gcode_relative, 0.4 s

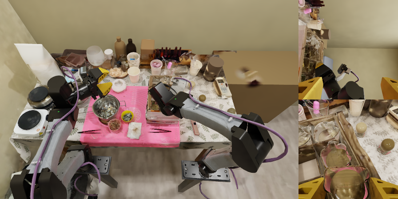R 297 -129 175, 76 -27 -59, -34 -94 0, 43. L 270 165 309, 65 -76 -1, 2 1 100, 63. Camera -171 -28 840, 55 3 -84, 5 -100 0

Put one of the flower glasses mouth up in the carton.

T1 G91 G1 X0.2 Y0.0 Z0.4 A0.0 B0.0 C0.0 S0.0
T2 G91 G1 X-0.1 Y1.0 Z0.2 A0.0 B-0.1 C0.2 S62.0
